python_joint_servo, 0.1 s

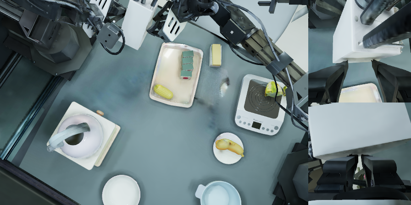R joints 10 -47 65 47 48 12, -159 -289 156, -62 36 -70, 64 -28 -72, 4. L joints -22 46 -40 34 48 -36, -169 -196 144, 16 -72 -68, -98 -6 -17, 40. Camera 135 -18 766, -16 -9 -98, -48 87 -1
right.servo_j([0.166, -0.819, 1.136, 0.812, 0.830, 0.203])
right.gripper.move(0.004)
left.servo_j([-0.378, 0.799, -0.702, 0.591, 0.836, -0.634])
left.gripper.move(0.040)

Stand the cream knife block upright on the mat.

right.servo_j([0.440, -0.816, 1.183, 0.612, 0.533, 0.599])
right.gripper.move(0.003)
left.servo_j([-0.357, 0.850, -0.785, 0.544, 0.755, -0.532])
